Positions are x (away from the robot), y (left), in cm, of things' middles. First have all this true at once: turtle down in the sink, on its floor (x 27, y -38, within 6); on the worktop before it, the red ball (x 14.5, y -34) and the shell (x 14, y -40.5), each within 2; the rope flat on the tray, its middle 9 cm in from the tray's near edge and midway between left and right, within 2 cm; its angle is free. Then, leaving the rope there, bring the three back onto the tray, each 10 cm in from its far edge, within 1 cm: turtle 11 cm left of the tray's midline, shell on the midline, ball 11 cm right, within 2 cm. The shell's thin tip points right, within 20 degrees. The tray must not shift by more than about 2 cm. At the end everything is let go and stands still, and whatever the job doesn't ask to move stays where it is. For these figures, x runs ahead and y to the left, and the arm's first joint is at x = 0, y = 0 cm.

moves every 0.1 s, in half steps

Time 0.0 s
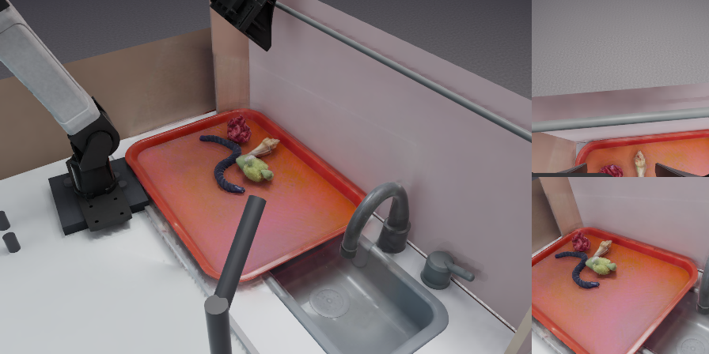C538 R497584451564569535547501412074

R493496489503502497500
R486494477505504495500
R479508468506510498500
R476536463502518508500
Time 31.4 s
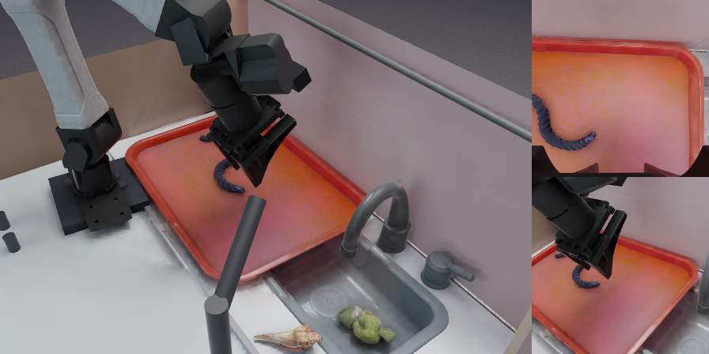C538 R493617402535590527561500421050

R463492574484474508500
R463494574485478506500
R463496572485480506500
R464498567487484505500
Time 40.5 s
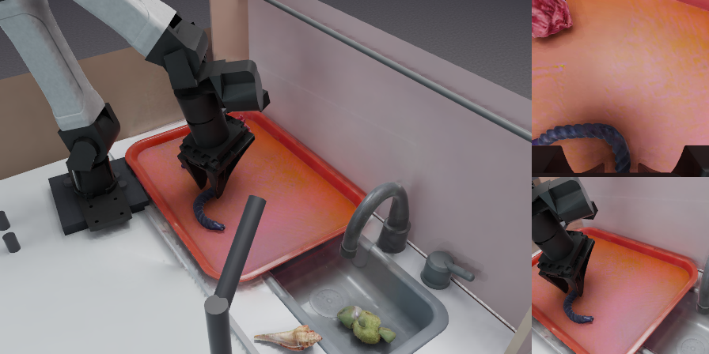C538 R477634410519596522577499436046

R502496501501498498537
R518474497501502489519
R532452496501504481508
R531434500503508479500
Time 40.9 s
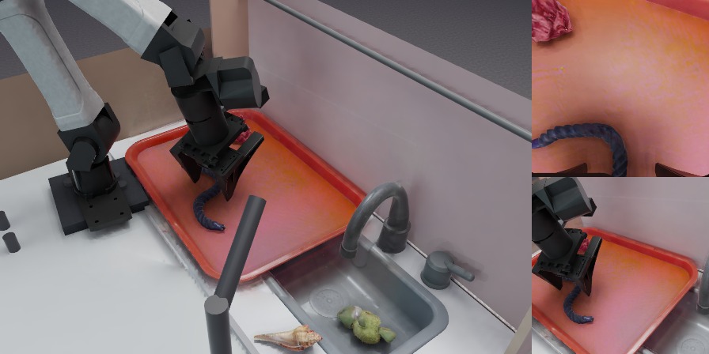C538 R478632410522595523577497436074

R528422505505510480500
R523416525511514479500
R516414545517518477500
R499436560521522484500
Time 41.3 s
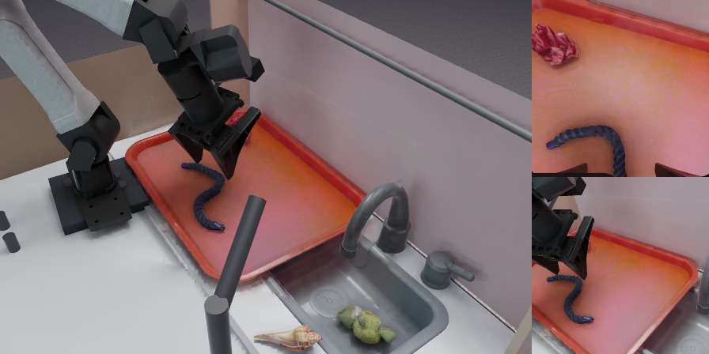C538 R479622414533591525573492432074

R488460573522522490500
R488474580523526494500
R486484582523530494500
R486494582521534494500
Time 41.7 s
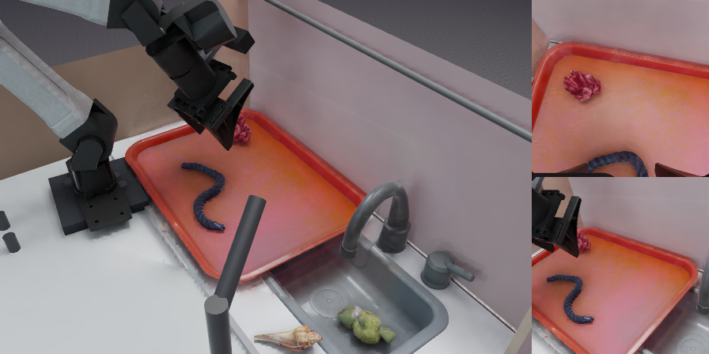C538 R479617427543584533568495427074

R487500576519538495500
R491504568515542496500
R493506562514544496500
R497506536508538498500
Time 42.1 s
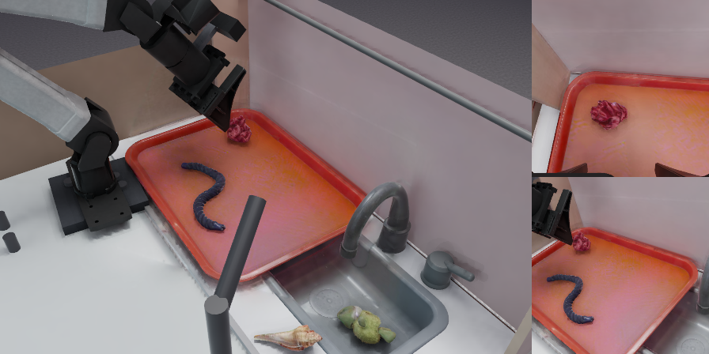C538 R477617441550578537560499420074

R502508524506538498500
R508510523503536497500
R507512527501532496500
R504514514500528500500
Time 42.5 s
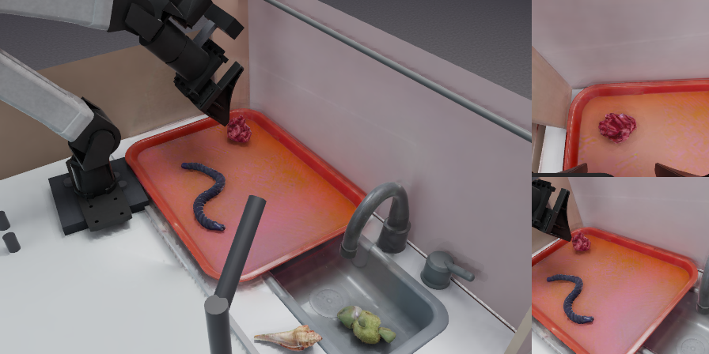C538 R478618447556576533550501414074

R504514507498526499500
R508512508499524496500
R507512511499520496500
R504512507499518496500
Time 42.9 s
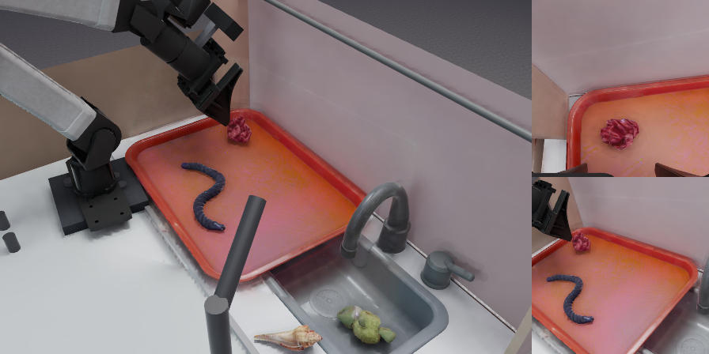C538 R479619449560575529543501410074

R504510509499516496500
R505510511499516496500
R504510507499514498500
R502508501498512499500
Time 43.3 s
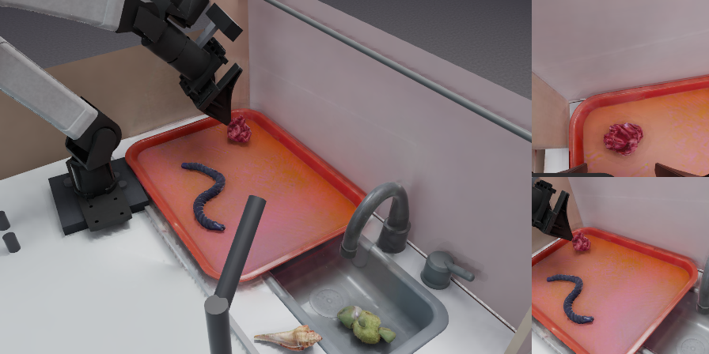C538 R480620451562573527539501408074

R501506498498510499500
R502504499498508499500
R500504500498506499500
R500504500
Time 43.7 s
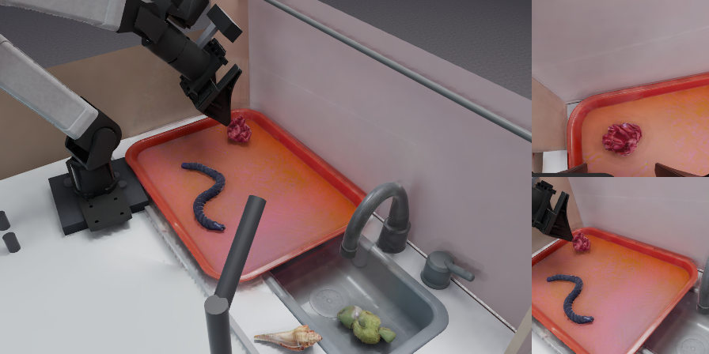C538 R480620451563573525537500407074

hold
hold
hold
hold
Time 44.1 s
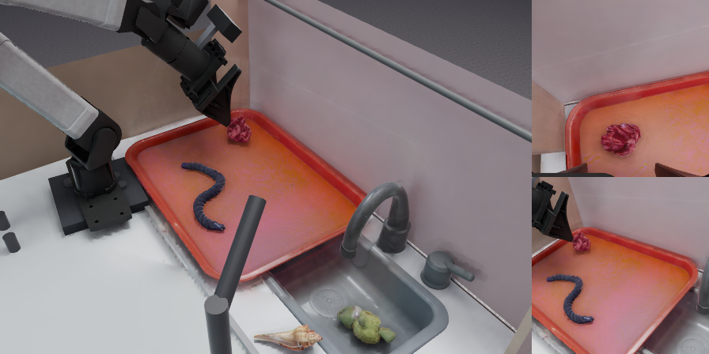C538 R480621451564573524535499406074

hold
hold
R501510498
R505518497499502502500
R511530493497504505500
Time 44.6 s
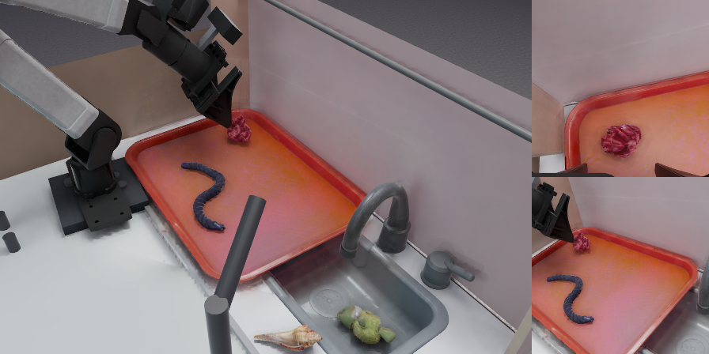C538 R481622452564573524535499406074

R515536494495506505500
R522536498497506503500
R525532500
R524524498500506500500
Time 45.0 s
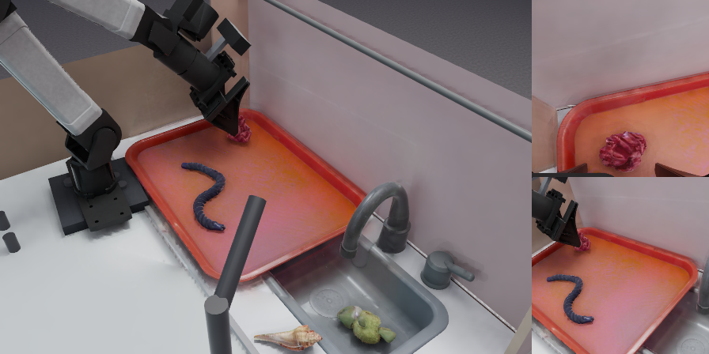C538 R484628453564574522534499406074

R520520497
R517516495500502500500
R515514496
R514514498
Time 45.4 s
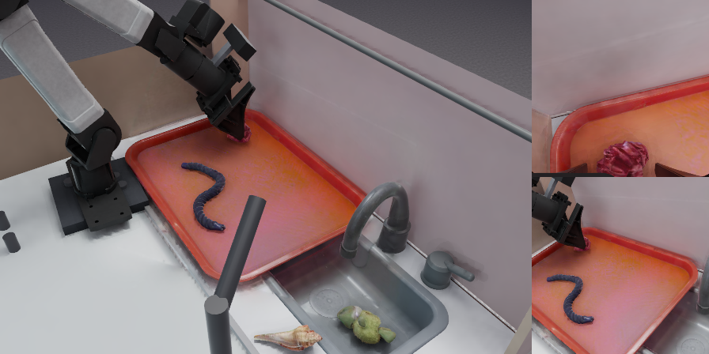C538 R486630454565573522532499405074

R513514501501498502500
R513514501
R510510499
R505508497
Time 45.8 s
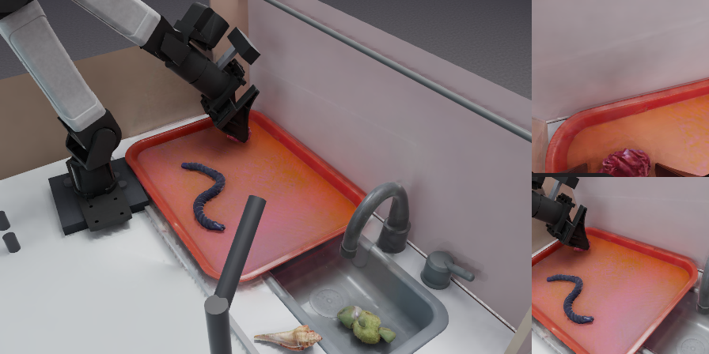C538 R488632455565573521532499405074

R503504497
hold
hold
hold
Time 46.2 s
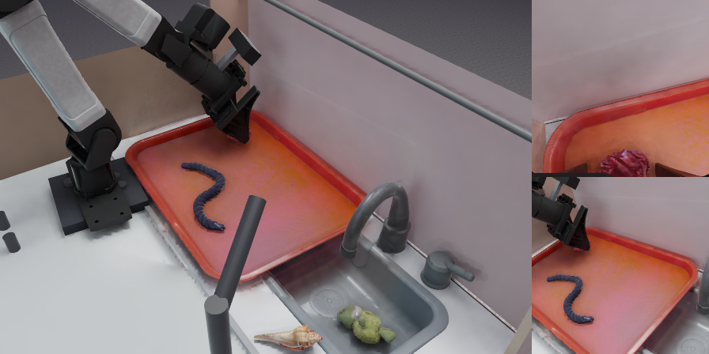C538 R489632454565573521532499405074

hold
hold
hold
R500498500499500498493
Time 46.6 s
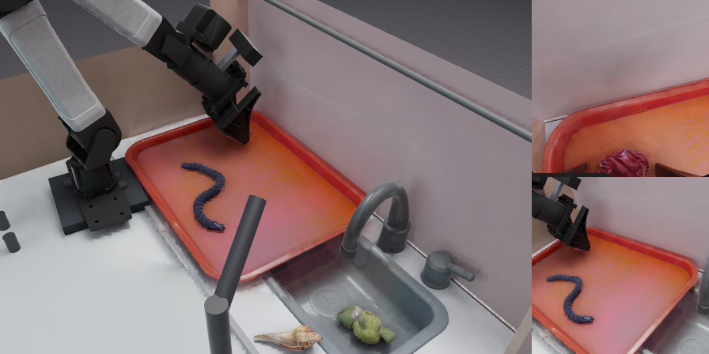C538 R489633454564574522533499406071

R500498500499500498493
R500498500499500498487
R500498500500500500487
R500498500500500500487
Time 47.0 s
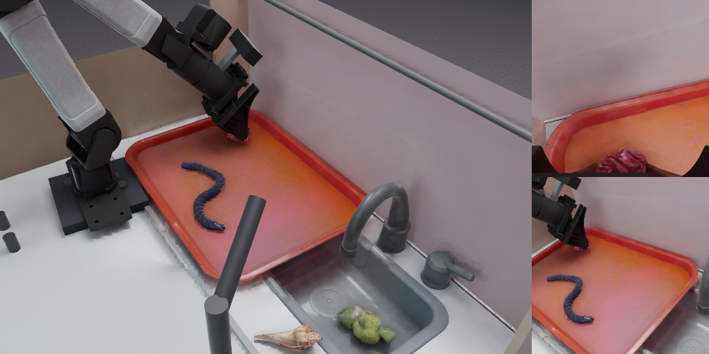C538 R489633454564573522533499406050

R500498500500500500487
R500498500500500500487
R500496500500500500487
R511470510507500494487
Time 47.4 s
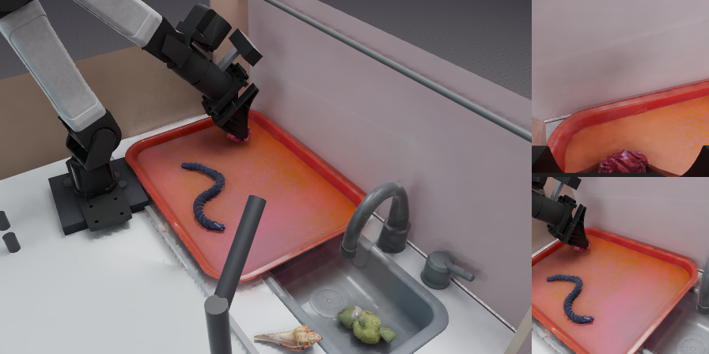C538 R489633454564573522533499406046

R522442519512502489493
R524420512511506487493
R529404507513510486493
R531400484513518486490
